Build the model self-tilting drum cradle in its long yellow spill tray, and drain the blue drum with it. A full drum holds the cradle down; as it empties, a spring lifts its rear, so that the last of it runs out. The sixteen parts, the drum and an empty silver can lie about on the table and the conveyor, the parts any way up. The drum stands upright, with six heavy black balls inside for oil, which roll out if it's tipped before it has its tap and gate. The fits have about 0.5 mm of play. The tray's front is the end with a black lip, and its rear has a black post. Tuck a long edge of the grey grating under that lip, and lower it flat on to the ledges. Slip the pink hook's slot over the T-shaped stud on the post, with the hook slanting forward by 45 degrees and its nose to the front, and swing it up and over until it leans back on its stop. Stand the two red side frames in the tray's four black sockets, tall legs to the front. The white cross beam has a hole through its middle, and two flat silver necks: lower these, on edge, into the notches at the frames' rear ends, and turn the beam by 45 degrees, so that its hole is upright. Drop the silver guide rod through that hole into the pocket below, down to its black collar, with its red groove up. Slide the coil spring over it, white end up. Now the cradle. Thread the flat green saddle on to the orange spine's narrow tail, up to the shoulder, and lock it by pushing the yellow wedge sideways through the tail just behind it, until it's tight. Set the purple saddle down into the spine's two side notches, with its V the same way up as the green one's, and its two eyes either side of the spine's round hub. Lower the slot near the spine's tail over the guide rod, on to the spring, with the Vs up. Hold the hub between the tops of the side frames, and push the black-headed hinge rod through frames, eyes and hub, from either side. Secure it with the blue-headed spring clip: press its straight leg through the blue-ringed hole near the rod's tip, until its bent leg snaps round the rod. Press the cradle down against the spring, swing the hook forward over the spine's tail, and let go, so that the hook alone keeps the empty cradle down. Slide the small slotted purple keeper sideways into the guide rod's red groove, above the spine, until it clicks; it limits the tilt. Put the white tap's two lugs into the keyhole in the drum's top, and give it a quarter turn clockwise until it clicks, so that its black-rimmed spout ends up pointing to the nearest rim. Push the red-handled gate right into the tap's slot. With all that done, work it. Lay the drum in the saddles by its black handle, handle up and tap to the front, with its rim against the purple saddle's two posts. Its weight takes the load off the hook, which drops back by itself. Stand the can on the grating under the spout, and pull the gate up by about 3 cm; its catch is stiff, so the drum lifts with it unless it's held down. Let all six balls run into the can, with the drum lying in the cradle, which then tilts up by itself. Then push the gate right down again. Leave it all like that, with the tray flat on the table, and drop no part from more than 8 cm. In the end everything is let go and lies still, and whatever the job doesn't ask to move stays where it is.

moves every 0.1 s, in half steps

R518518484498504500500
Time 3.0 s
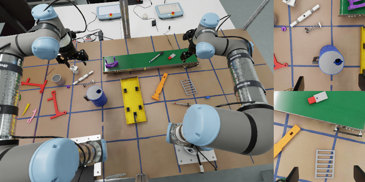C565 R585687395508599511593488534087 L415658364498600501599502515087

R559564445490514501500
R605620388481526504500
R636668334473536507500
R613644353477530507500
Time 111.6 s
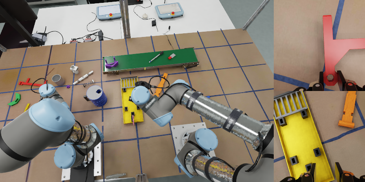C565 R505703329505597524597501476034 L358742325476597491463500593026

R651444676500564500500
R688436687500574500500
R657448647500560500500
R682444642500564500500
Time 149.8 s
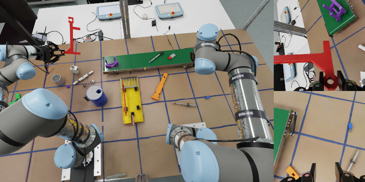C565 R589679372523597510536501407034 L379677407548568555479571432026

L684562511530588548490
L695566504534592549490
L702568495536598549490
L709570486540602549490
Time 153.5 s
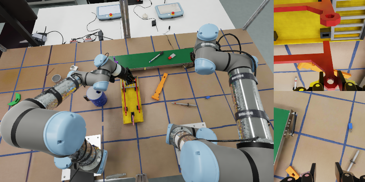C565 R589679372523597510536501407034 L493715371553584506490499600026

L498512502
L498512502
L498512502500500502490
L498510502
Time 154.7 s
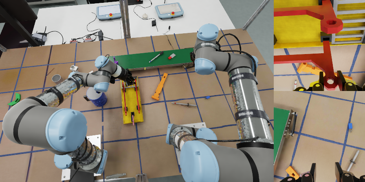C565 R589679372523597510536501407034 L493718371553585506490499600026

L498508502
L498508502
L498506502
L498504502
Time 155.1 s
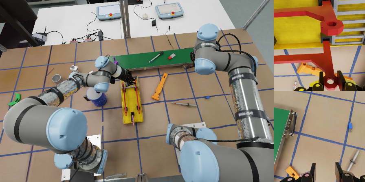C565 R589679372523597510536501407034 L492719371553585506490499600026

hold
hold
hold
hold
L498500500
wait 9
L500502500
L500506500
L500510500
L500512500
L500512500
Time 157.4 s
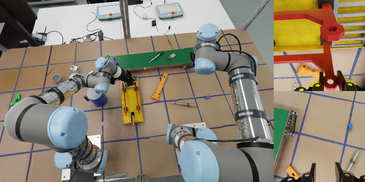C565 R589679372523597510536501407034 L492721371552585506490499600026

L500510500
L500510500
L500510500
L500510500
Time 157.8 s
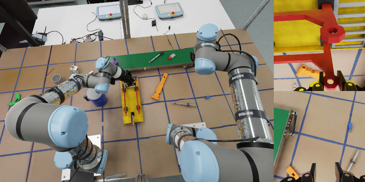C565 R589679372523597510536501407034 L492722371552585506490499600026

L500510500
L500510500
L500510500
L500510500
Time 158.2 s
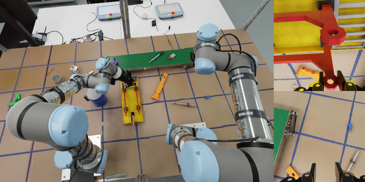C565 R589679372523597510536501407034 L492723371552585506490499600026

L500510500
L500510500
L500508500
L500508500
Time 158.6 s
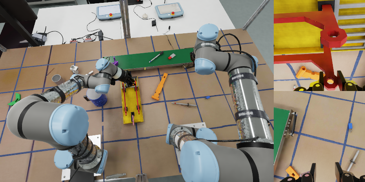C565 R589679372523597510536501407034 L492724371552585506490499600026

L500506500
L500504500
hold
hold
L500502500500500502528
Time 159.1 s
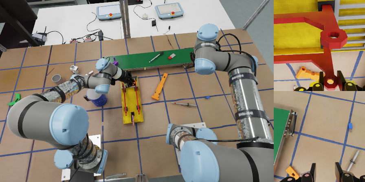C565 R589679372523597510536501407034 L492724371552585506490499600026

L500502500500500502528
L500502500500500502528
L500500500500500502528
L500500500500500500524
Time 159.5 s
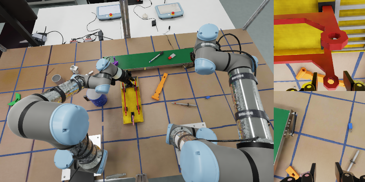C565 R589679372523597510536501407034 L492724371552585506490499600050

L500498502500500500508
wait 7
L494490499
L488480499
L482470498
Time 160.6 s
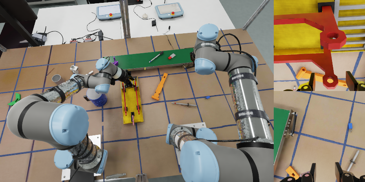C565 R589679372523597510536501407034 L491724371552585506490499600054

L478462497
L476458497
L476456497
L482466498
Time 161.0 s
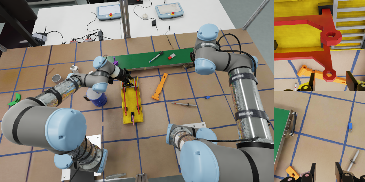C565 R589679372523597510536501407034 L489719371552585506490499600054

L488476499
L492486499
L496492500
L498496500
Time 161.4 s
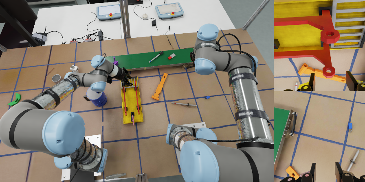C565 R589679372523597510536501407034 L487717371552585506490499600054

hold
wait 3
L493502509498496500500
L464500532493482505500
L422496563485464510500
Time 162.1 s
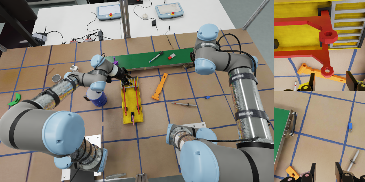C565 R589679372523597510536501407034 L487716371552585506489499599054

L369490597475440519500
L317484624469418524500
L271476639462400530500
L311478609471418525500
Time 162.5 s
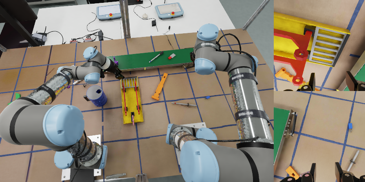C565 R589679372523597510536501407034 L467714386541591510458509591054

L287472605469410526500
L271466594469406526500
L249458590468400528500
L300466566475420523500
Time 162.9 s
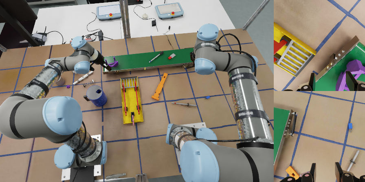C565 R589679372523597510536501407034 L440710398526596511427513567054

L306464552477424521500
L330468537482434518500
L362472527486446514500
L401480516491462511500
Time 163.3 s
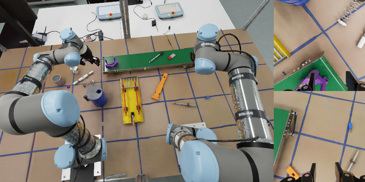C565 R589679372523597510536501407034 L420706404516598509410510542054

L440488509493476507500
L467496504498488504500
L484498502498494502500
L492500499
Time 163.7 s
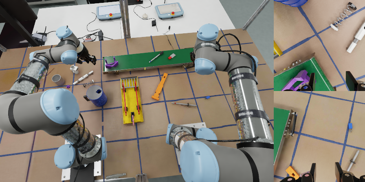C565 R589679372523597510536501407034 L414705404513599509407509535054

L496502500
hold
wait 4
L479506503498492502500
L428520511495472507500
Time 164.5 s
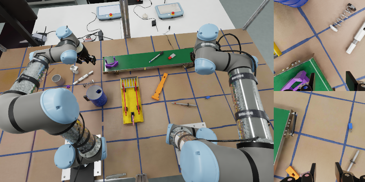C565 R589679372523597510536501407034 L413706404512599508406509534054

L361538517490446515500
L302554518485424522500
L275560512485414524500
L300554505485422522500
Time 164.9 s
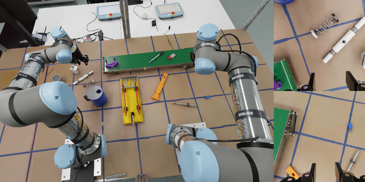C565 R589679372523597510536501407034 L393711406503600505400503507054

L355538502490444515500
L409522499495466509500
L452512500497482506500
L476504501500492502500
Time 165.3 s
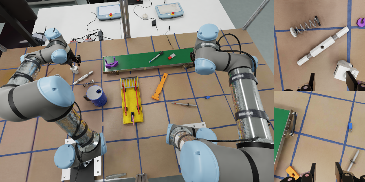C565 R589679372523597510536501407034 L379715406498600501401498489054

L490502501
L496500501
hold
hold
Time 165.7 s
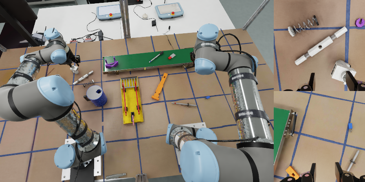C565 R589679372523597510536501407034 L378715406497600501401498488054

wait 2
L502500500500498500500
L502502500500496500500
L502504498498490502500
L502506498498484502500
L504510499498476502500
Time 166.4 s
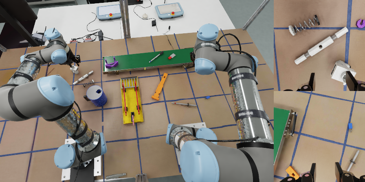C565 R589679372523597510536501407034 L378715406497600501401497484054

L504512499498470502500
L506514499498462502500
L506516499496456503500
L506518499496450503500
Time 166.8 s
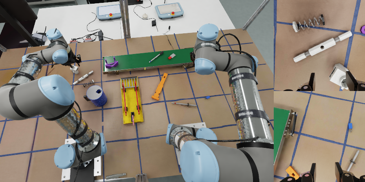C565 R589679372523597510536501407034 L379717406496600500405496469054

L506520499495444505500
L508522499495438505500
L508524499497434506500
L510526499497430508500
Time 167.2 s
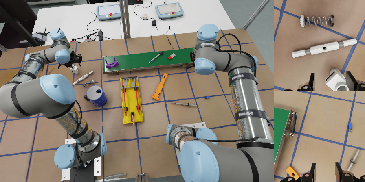C565 R589679372523597510536501407034 L380719406495600497416494447054

L510526497497426508500
L510528497497424510500
L510528497499422510500
L510528497499420512500
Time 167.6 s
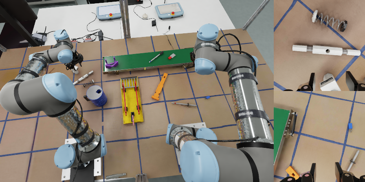C565 R589679372523597510536501407034 L381722406493600494434491426054

L512530498500418512500
L512530498500418514500
L512530498500418514500
L513528496502418514500
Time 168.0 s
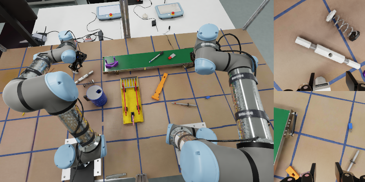C565 R589679372523597510536501407034 L383726406490599491467488406054

L513528496502418516500
L513528496504420517500
L512528498504422517500
L510526497504424517500
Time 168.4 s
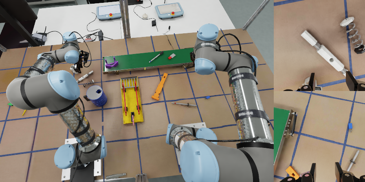C565 R589679372523597510536501407034 L384729405487599489497488401054

L510526497504426517500
L510524497504430517500
L510522497506434517500
L510520497506438517500
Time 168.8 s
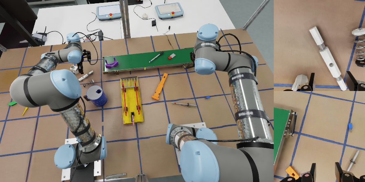C565 R589679372523597510536501407034 L385732405485598486528491404054

L510520497506442515500
L508518497506448515500
L508516497504454513500
L506514497505460511500
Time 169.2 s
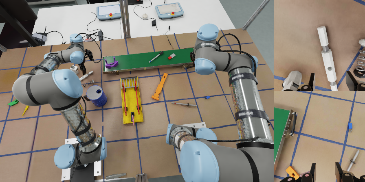C565 R589679372523597510536501407034 L387735405482597485550496414054

L506512499503468508500
L504508499503474506500
L502506498501482506500
L502504498501488504500
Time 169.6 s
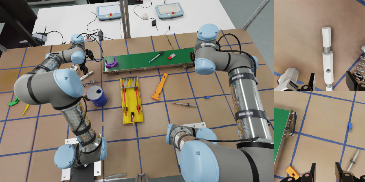C565 R589679372523597510536501407034 L387736405481597484562499422054

L500502500500494502500
hold
hold
hold
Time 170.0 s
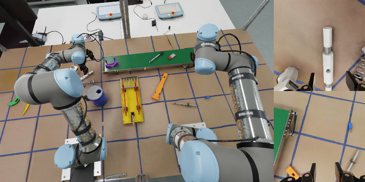C565 R589679372523597510536501407034 L387736405480597484564500423054

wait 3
L500512498
L500522500
L500532500
L500536498
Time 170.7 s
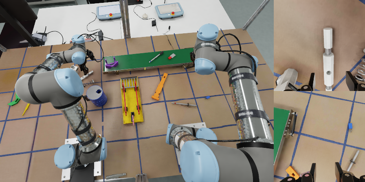C565 R589679372523597510536501407034 L387738405480597483563500423054

L500536498
L500534498
L500532498
L500530498
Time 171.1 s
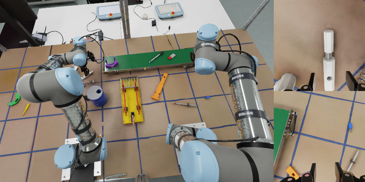C565 R589679372523597510536501407034 L387741405480597483563500423054

L500528498
L500526498
L500522498
L498518498
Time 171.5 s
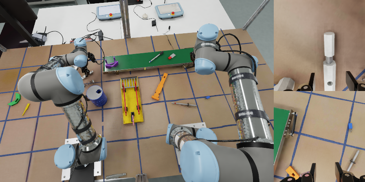C565 R589679372523597510536501407034 L387745405480597483563500423054

L498516498
L498516498
L497514496
L497514496
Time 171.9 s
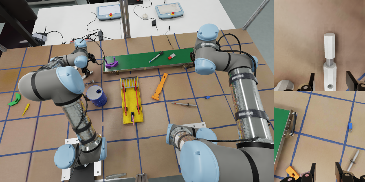C565 R589679372523597510536501407034 L387747405480597483563500423054

L497512496
L498512498
L498510498
L498510498
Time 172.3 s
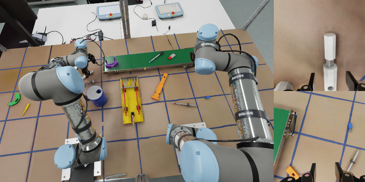C565 R589679372523597510536501407034 L387748405480597483563500423054

L498510498
L498510498
L498510498
L499510496
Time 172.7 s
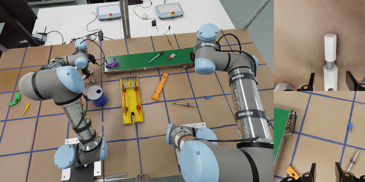C565 R589679372523597510536501407034 L387749405480597483563500423054

L499510496
L499510496
L496510498
L496508498
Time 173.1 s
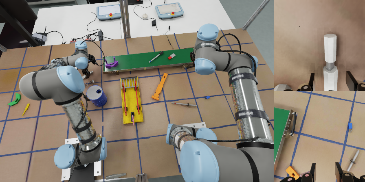C565 R589679372523597510536501407034 L387750404480597483563500423054

L498506498
L498504498
L498504498
hold
hold
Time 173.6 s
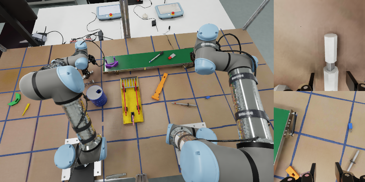C565 R589679372523597510536501407034 L387750404480597483563500423054

hold
hold
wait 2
L502498500500500500460
L502498500500500500460
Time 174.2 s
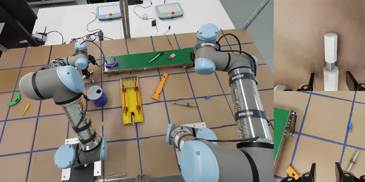C565 R589679372523597510536501407034 L386751404480597483563500423054

L502498500500500500460
hold
L500498500500500500460
L500498502500500500474
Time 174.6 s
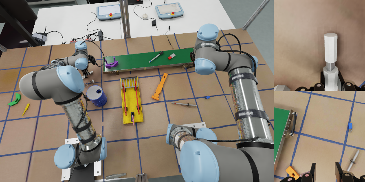C565 R589679372523597510536501407034 L386751404480597483564499423023

L500498502500500500477
L500498502502500500477
L500500502502500500477
hold
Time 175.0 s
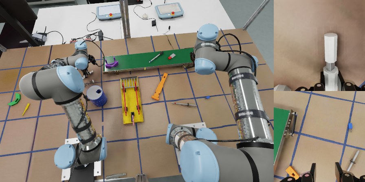C565 R589679372523597510536501407034 L386750404480597483564500423023

hold
hold
hold
hold
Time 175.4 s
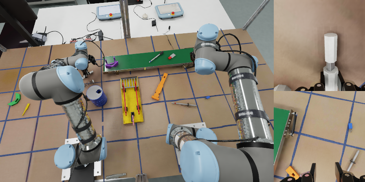C565 R589679372523597510536501407034 L386751404480597484564500423023

hold
L500488500
L500476500
L500464500
L500456500
L500450502
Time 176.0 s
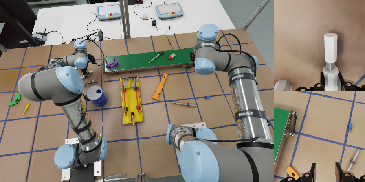C565 R589679372523597510536501407034 L387747404480597484564500423023

L500458502
L500468502
L500480502
L500488502
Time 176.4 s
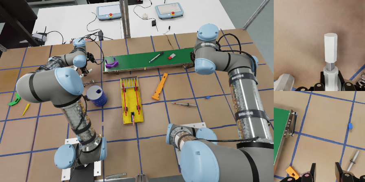C565 R589679372523597510536501407034 L386743404480597484564500423023

L500494502
hold
hold
hold
